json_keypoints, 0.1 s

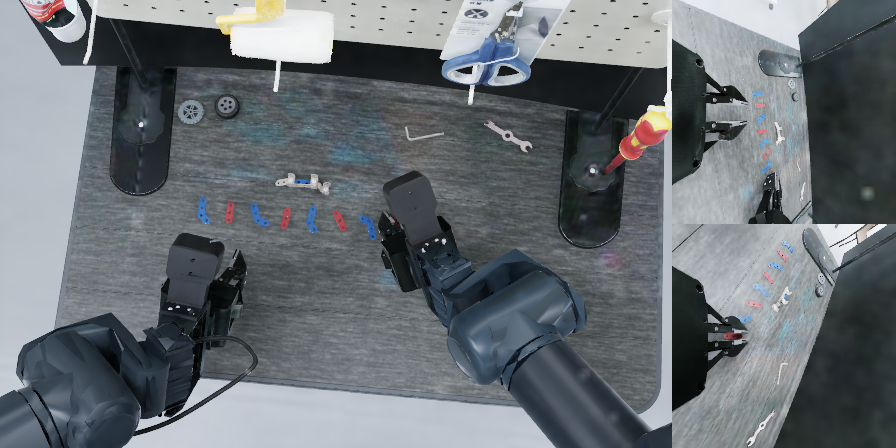R 571 -33 21, 57 31 -76, 49 -87 1, 10. L 487 173 85, 69 -11 -71, -16 -99 0, 26. Camera 258 17 1245, 24 2 -97, 9 -100 0
{"right": {"points": [503.0, -70.0, 112.7, 563.5, -19.7, 20.8, 578.3, -46.2, 21.0]}, "left": {"points": [403.8, 186.3, 170.2, 483.4, 150.2, 84.9, 490.6, 195.4, 84.7]}}

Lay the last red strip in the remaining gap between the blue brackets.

{"right": {"points": [501.0, -68.7, 113.4, 558.3, -12.7, 21.5, 579.5, -50.8, 21.8]}, "left": {"points": [403.8, 186.3, 170.1, 483.4, 150.3, 84.8, 490.5, 195.3, 84.6]}}
